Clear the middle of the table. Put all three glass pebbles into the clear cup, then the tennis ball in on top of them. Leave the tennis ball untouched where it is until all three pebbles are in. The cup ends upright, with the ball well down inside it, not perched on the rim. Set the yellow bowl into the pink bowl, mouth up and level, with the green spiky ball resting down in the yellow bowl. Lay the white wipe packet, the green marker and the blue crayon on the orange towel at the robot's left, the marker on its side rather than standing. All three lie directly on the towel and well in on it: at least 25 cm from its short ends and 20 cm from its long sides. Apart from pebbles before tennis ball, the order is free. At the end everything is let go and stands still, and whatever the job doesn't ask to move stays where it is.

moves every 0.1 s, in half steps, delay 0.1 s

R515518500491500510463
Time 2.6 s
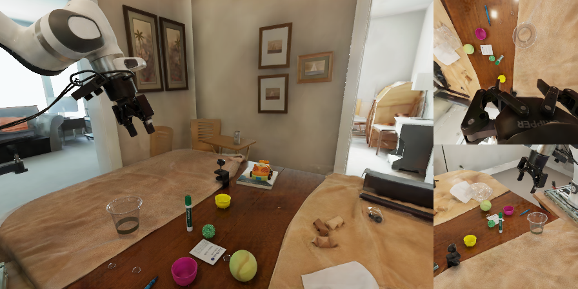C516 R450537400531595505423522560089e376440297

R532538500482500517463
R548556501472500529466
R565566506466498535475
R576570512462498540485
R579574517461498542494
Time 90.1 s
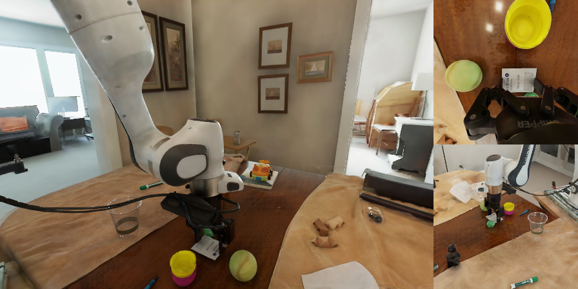C516 R497607370502600501417501555076e435456322

R418430539
R406452544498502506490
R401468546498502506490
R401478546498502506490
R403484547498504506490
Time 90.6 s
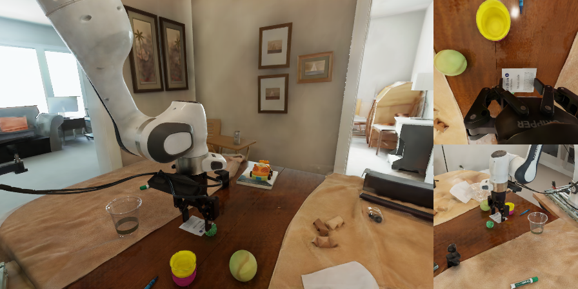C516 R486599381502600501415501553076e427451322

R408486546498504506490
R411486547
R413486548
R416486547497502503490
R416486547
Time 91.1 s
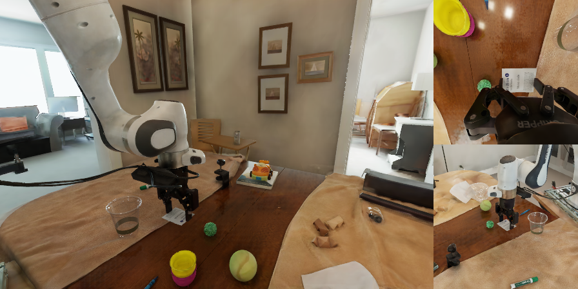C516 R471599392501600502415500553076e423450326

R416488547
R418488545
R420490546
R422492547496500501490
R424492547
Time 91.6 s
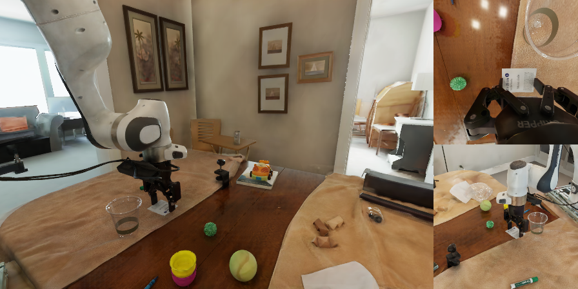C516 R456598404500600502415499553076e419450330

R427494552
R428496555
R429500557
R429502557495500503490
R429502557493500502490
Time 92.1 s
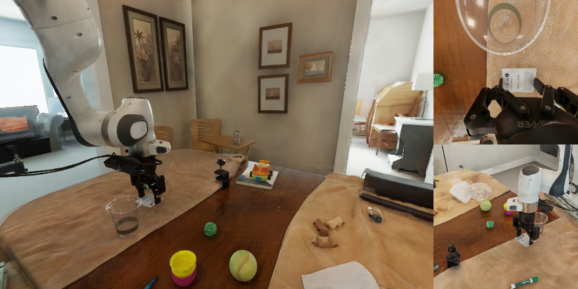C516 R442598415501600503414499552076e416451335

R429502557493500502490
R429502557493500502490
R429502559493500502490
R429504559493502502490
R431504560493502502490
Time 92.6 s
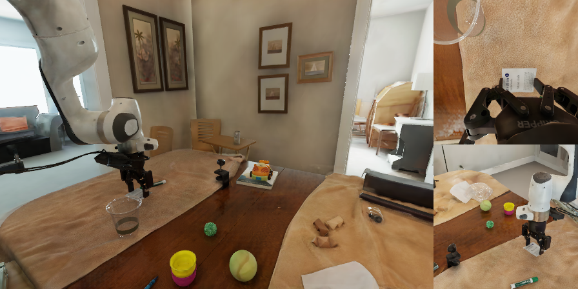C516 R429598426500600504414499550076e414453341

R433506559493502502490
R439506554493500502490
R451506541493500502490
R460506533494502500490
R468508528494502500490
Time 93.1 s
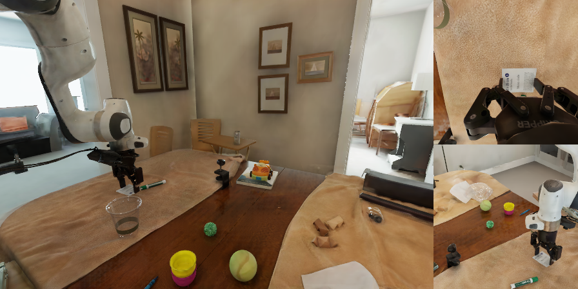C516 R417599437500600504413498550076e412457347

R474506523494502500490
R477506518492502499490
R481504515492502499490
R486502512492502499490
R489506507494502500490
